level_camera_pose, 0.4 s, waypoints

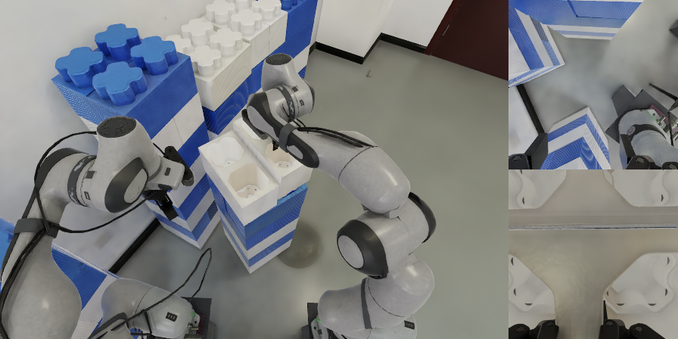R 59 785 629, 0 100 -1, -56 1 83, 28. L -262 725 348, 0 100 0, 59 0 -81, 70. Camera 1752, -1 83 55, 100 1 0
R515696407500600499444501583028 L434681337500600500559500419070

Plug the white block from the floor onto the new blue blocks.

R515705407500600500444500583000
